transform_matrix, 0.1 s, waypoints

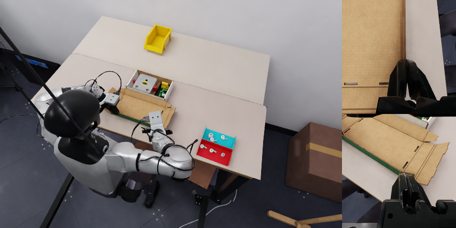R 233 -129 76, 60 40 -70, 56 -83 0, 0. L 248 86 37, -2 -58 -82, -100 -1 3, 3. Camera -145 -360 937, 46 19 -86, 38 -92 0
right matrix: 0.576 0.559 0.597 0.233 0.389 -0.829 0.401 -0.129 0.719 0.001 -0.695 0.076; gripper: 0.000
left matrix: 0.024 -1.000 -0.018 0.248 -0.815 -0.009 -0.579 0.086 0.578 0.029 -0.815 0.037; gripper: 0.003

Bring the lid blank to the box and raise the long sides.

right matrix: 0.578 0.558 0.595 0.233 0.381 -0.830 0.407 -0.130 0.721 -0.009 -0.693 0.076
left matrix: 0.016 -1.000 0.011 0.265 -0.817 -0.019 -0.576 0.087 0.576 0.000 -0.817 0.038; gripper: 0.000
